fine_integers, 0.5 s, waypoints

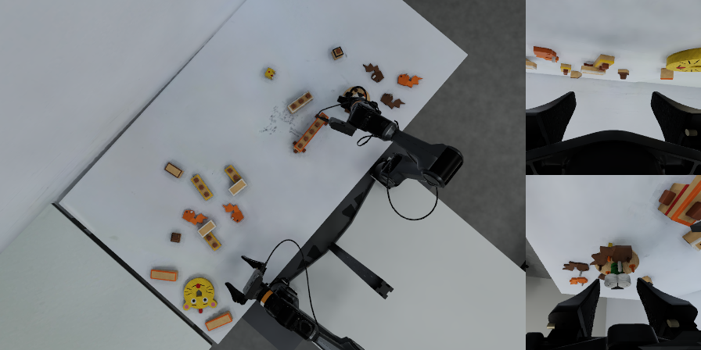R 245 -387 102, 16 -47 -87, 94 34 0, 61. L 170 319 91, 88 12 -46, -18 98 -7, 100. Camera 284 52 1340, 3 -3 -100, -75 -66 0
24521,-38700,10184,15499,21989,-4150,6099,16989,31903,9109,-2272,20311,339,9980

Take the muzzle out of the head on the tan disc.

24713,-39305,9039,15590,21911,-4217,6218,16997,31889,9122,-2278,20307,324,9980
